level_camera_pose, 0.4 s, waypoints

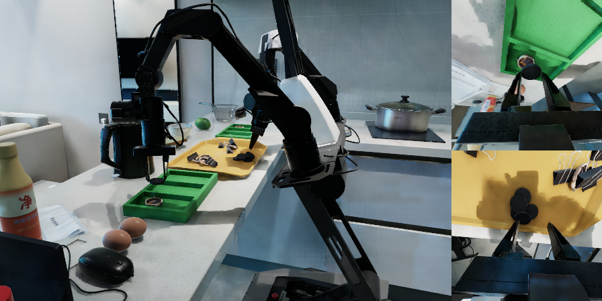R 102 322 1199, -28 94 18, 19 -13 97, 53. L -179 306 799, 3 99 -13, 99 -1 11, 37. Camera 389, 0 28 96, 100 0 0
R526580550472594518519487597053 L455577450503599487599499511037

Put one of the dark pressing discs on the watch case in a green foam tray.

R525580546479596518520486597052 L453577447503599484599500517026
